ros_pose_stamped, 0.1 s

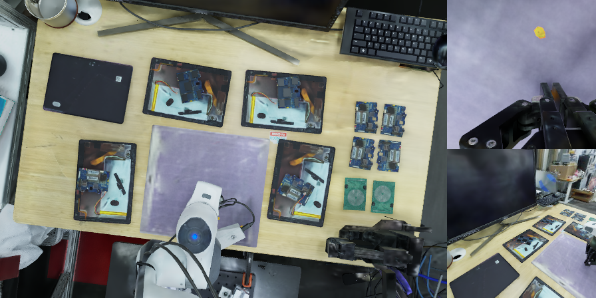R 349 31 24, 3 0 -100, -57 82 -2, 8. Camera 522 1 1103, -1 0 -100, 13 -99 0
pose: {position: {x: 0.3493, y: 0.0310, z: 0.0239}, orientation: {x: -0.301, y: 0.954, z: -0.005, w: 0.014}}
gripper: {position: 0.0083}

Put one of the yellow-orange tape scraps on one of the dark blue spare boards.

pose: {position: {x: 0.3462, y: 0.0317, z: 0.0292}, orientation: {x: -0.301, y: 0.954, z: -0.003, w: 0.007}}
gripper: {position: 0.0003}
